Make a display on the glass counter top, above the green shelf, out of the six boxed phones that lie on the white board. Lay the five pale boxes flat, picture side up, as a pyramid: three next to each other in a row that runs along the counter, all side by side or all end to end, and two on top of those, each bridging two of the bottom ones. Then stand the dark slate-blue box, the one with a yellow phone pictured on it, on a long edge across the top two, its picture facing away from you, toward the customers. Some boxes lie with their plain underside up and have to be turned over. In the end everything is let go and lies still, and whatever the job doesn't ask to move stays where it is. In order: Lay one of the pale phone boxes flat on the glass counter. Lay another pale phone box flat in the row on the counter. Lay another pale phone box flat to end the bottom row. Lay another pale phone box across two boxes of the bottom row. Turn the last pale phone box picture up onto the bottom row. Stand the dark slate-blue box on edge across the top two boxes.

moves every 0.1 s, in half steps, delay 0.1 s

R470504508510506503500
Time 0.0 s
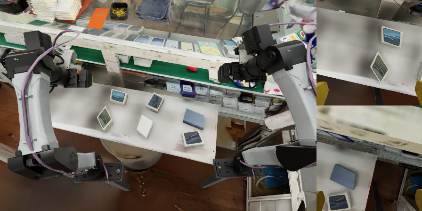C561 R572636359499589545600499504095 L419636353499588547600501501095

R443508515523510509500
R449504515520510507500
R449500513523510509500
R447498511524508507500
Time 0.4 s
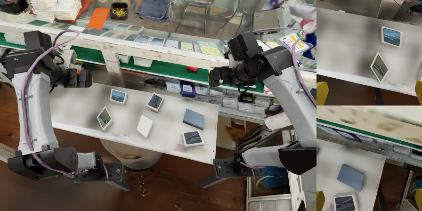C561 R563639358497588548600501505095 L419636353499588547600501501094

R430510502522502507500
R446506503518502505500
R448504507518504507500
R442504505520504507500
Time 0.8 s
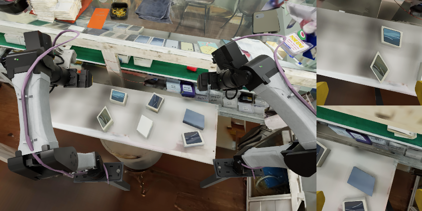C561 R553643357493585552600503509095 L419636353499588547600501501094

R428512500520500507500
R444506501518502507500
R444506507518502507500
R438508508518502507500
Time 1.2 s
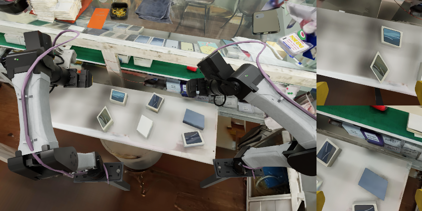C561 R541647355489582557599505513095 L419636353499588547600501501094

R424518502518498505500
R440516505514500503500
R440516507514502505500
R436514508516502505500
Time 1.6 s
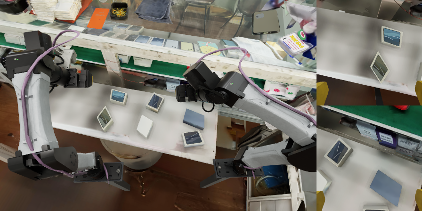C561 R531650353485580559598505519095 L419636353499588547600501501094

R422520500518498507500
R438516504514500505500
R438516506516500505500
R434512506518500507500
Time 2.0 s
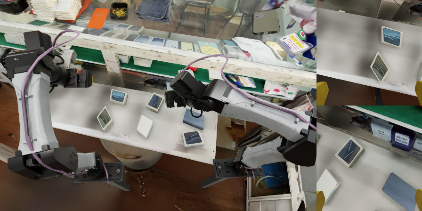C561 R520655351481577561597506524095 L419636353499588547600501501094

R420520501518498507500
R440516503514500505500
R440516505514500505500
R436516506516500505500
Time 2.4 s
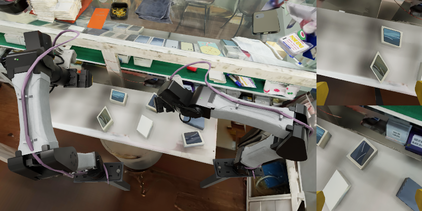C561 R509659349477574563596506528095 L419636353499588547600501501094

R422524498518498505500
R438518502514500505500
R438514504516500507495
R434510504516500507495
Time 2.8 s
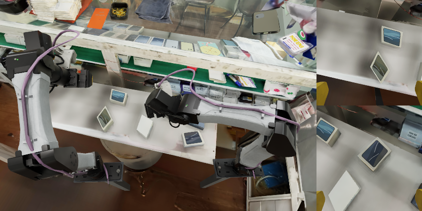C561 R499665347474571565594505533093 L419636353499588547600501501094

R420518501518498507500
R436510502514498505500
R432502504517498509500
R426492504519498511500
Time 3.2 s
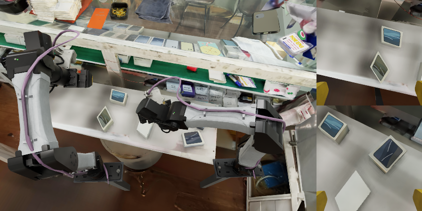C561 R491672345472570566593503536090 L419636353499588547600501501094

R408498499521496511500
R430498498516496507500
R432500500516496507500
R430498502518498507500
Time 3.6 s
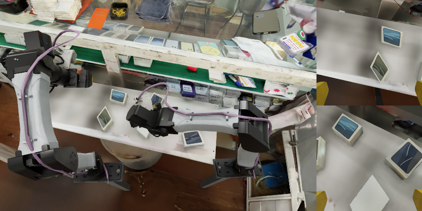C561 R480675343468567567591503540090 L419636353499588547600501501094

R412502499521496509500
R403512491520494507500
R405514489520492505500
R405510491520494505500
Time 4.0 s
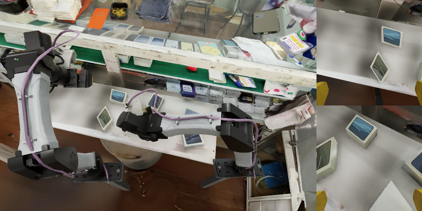C561 R467681340464562569589502545090 L419636353499588547600501501094

R405506491520494507500
R407506491520494507500
R409510489518492507500
R436502496516496505500
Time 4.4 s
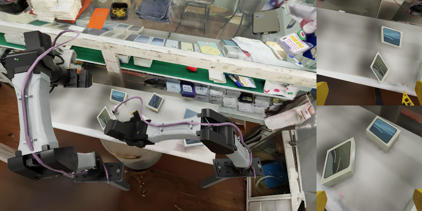C561 R453685338459558570586500551090 L419636353499588547600501501094

R436506498514496507500
R432510500514498507500
R424514498515498509500
R444512497512498505500
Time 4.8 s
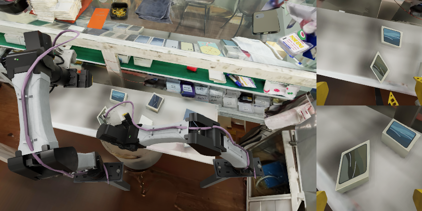C561 R442689337455554571584501554090 L419636353499588547600501501094

R462518502510500503500
R469514510508502504500
R467512516508502506500
R471514516508502506500
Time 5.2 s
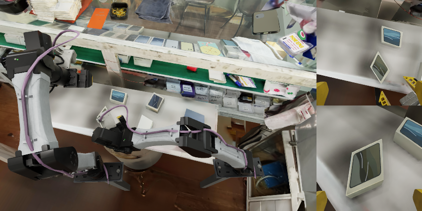C561 R438693336453553571583500555090 L419636353499588547600501501094

R479512513508502504500
R481508513506502504500
R483504515506504504500
R485504517506504504500
